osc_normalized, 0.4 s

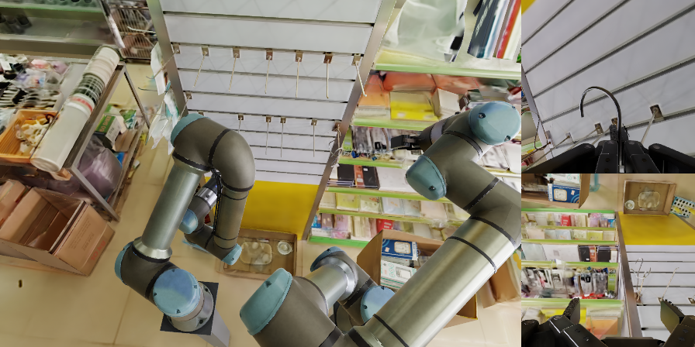R 378 -330 1587, 50 0 -86, -1 100 0, 87. L 496 186 1270, 90 -40 -15, 43 83 37, 4. Camera -165 45 2235, 55 3 -84, 8 -100 1

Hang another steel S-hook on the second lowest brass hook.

[0.000, 0.000, 0.000, 0.000, 0.000, 0.000, -1.00, 0.205, -0.005, -0.005, -0.033, -0.057, 0.000, 1.00]
